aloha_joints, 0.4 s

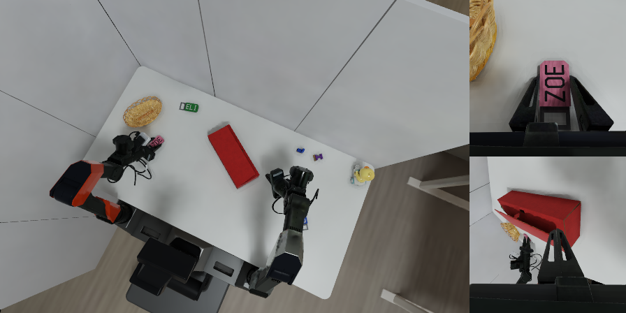R joints 7 112 -90 41 32 60, 393 -197 112, 28 57 -77, -63 -50 -60, 0. L joints 4 100 -21 -39 -16 16, 349 310 11, 73 -23 -64, -32 -95 -2, 37. Camera 224 -130 1103, 19 8 -98, 41 -91 0
[0.071, 1.747, -0.362, -0.689, -0.279, 0.276, 0.40, 0.127, 1.959, -1.578, 0.722, 0.564, 1.055, 0.00]

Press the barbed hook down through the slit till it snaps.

[0.072, 1.642, -0.433, -0.501, -0.284, 0.277, 0.29, 0.167, 1.935, -1.620, 0.743, 0.540, 0.810, 0.00]
